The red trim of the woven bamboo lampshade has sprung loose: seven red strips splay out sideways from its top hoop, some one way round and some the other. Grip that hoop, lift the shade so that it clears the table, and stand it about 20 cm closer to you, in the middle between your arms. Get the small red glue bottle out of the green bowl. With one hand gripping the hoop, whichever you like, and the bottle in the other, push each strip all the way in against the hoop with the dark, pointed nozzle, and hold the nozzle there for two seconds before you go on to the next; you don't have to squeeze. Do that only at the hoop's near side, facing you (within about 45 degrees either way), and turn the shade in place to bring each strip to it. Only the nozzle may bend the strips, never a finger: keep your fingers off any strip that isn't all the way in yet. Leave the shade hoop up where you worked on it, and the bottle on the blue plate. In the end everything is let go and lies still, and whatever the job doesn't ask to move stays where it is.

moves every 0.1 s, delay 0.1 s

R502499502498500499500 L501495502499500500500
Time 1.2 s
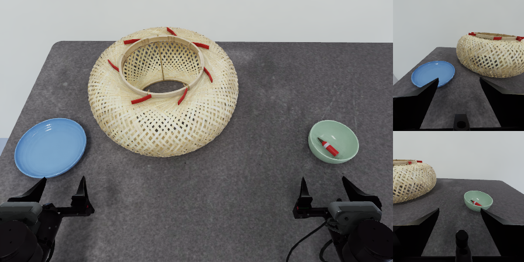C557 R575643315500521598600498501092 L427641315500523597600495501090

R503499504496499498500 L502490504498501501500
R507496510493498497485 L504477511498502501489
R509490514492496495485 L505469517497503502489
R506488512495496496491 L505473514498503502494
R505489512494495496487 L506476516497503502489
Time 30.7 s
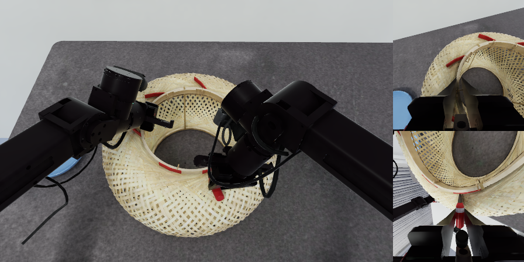C557 R510623301453587485587549511017 L475625352523571567594503466010

R499501503
R500501503
R500501503
R500500503
R499500502
R499500502
R499500502
R499500502
R500500502
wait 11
R500500500
R501499498
R501497490 L501500500
R501495481500502500490 L502500501500502499491
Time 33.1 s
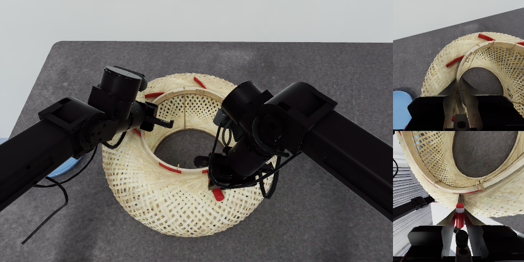C557 R510623301453587487587549512017 L475625351523571566594502465010

R498491469499504500490 L503499505500506500491
R494488461497505500490 L502498511501508501491
R497492469495504499490 L496497513503503502491
R499496472494504498490 L497496517504506502491
R498497471495505497490 L501495521504512501491
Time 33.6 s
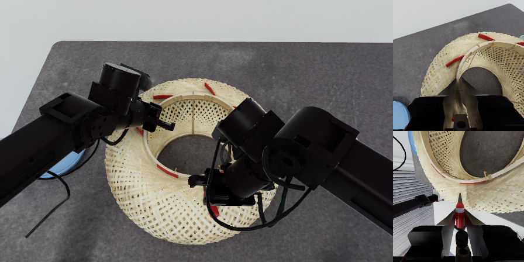C557 R506619292451587494586550510017 L479626352534573559587499450010

R499496474495503498490 L504495523503517501491
R503499482494502497490 L505496523503518501491
R506502488494501497490 L506497521504518502491
R507502488495500497490 L507498519503518502491
R507502488495500497490 L508499518503518502491
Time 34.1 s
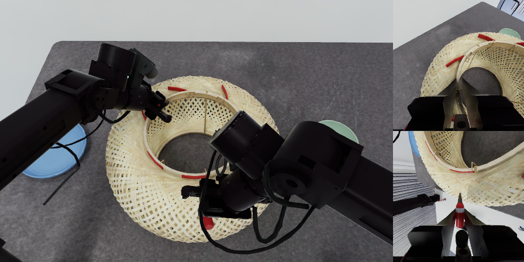C557 R504617288450586495586550507017 L485625359554571545565499424010

R507502489495500497490 L509500517503518502491
R507503489495499497490 L509501514502518502491
R507503489495499497490 L510502513501519502491
R506503491496499498490 L510504510501519502491
R503502494497500499490 L509505508501518502491
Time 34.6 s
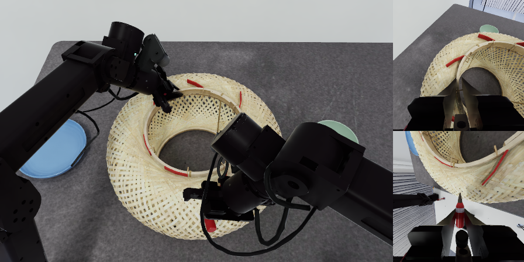C557 R506618286452587493587549506017 L494623365567570525535500406010

R501501497 L503506506500511503491
R500503500 L501506505500508503491
R500506501 L502505505500508503491
R500506503 L503506504500509502491
R499503503 L499507502499505502491
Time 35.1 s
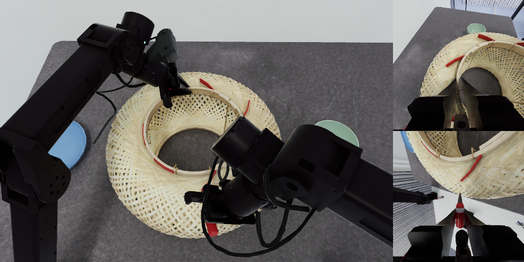C557 R506620285453588491588548504017 L499623366571569512515501401010

R498504504 L497507502499502503491
R498506504 L497505504499501503491
R498507505 L498506505500502502491
R499504504 L496507504
R499503504 L494507504499499503491
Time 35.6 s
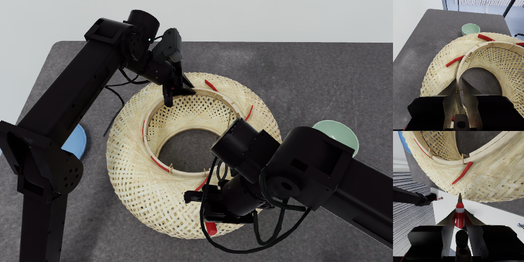C557 R506622286453588491588548504017 L501624366572569507508502400010

R499503503 L494506504499498503491
R499502503 L494506504499498503491
R499500502 L494507504499498503491
R499500502 L493507505499497502491
L493505505499497502491
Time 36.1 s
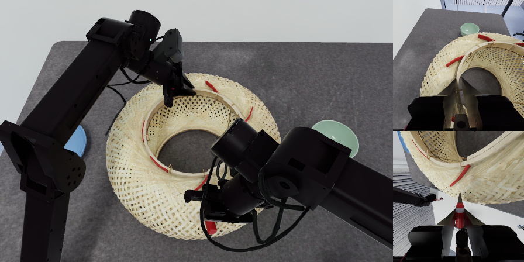C557 R506623287453588491588548504017 L501625366571570506508500400010

L495502505500498502491
L497501502
L498503500
L499502500
hold
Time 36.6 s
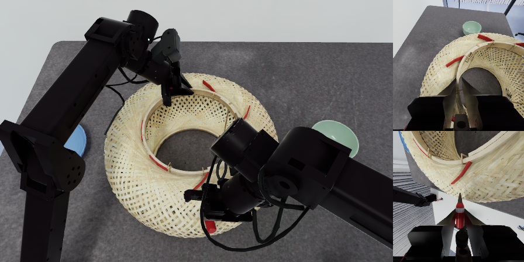C557 R506623287452587492587548505017 L499625367571571507510500401010

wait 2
R499500503
R499500506499499500490
R496499511
R494498514
R491499516
